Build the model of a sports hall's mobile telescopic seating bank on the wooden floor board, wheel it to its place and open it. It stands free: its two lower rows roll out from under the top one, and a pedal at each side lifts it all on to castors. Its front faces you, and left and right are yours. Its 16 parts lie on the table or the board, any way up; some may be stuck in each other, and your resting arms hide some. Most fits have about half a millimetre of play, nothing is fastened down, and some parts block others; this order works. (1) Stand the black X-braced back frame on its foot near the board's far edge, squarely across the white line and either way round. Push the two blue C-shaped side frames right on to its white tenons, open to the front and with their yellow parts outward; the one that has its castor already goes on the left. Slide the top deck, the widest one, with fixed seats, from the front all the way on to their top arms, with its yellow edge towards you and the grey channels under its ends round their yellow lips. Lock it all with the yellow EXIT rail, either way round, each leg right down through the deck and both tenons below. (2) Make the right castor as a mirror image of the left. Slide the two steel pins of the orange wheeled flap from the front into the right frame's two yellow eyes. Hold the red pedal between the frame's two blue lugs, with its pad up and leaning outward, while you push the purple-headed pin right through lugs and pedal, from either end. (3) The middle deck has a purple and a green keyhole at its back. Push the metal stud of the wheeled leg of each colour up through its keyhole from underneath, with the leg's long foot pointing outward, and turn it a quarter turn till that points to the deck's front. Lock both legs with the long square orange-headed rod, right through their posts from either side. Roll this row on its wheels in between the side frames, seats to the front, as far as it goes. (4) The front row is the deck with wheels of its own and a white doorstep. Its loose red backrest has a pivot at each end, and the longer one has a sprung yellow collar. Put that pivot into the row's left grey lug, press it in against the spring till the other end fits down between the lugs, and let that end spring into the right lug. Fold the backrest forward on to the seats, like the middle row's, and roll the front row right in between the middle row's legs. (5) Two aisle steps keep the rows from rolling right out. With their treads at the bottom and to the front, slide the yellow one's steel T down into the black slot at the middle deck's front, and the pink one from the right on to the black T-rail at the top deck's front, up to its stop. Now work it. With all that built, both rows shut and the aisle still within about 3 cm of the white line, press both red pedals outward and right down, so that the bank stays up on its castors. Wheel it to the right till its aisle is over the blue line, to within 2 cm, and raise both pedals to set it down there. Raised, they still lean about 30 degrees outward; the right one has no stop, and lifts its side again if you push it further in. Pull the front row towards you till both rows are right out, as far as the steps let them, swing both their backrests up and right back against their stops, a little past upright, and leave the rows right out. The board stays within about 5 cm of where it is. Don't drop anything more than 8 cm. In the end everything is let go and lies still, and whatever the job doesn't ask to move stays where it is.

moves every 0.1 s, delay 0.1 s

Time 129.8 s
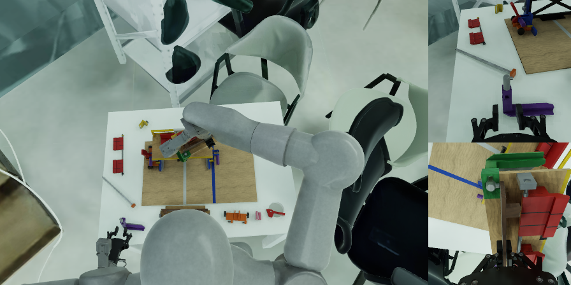C567 R492749359504597524448482584004e557660306 L411809293507542590600500492025e367715234

L502506508
L502504508
L501503509
L501501506
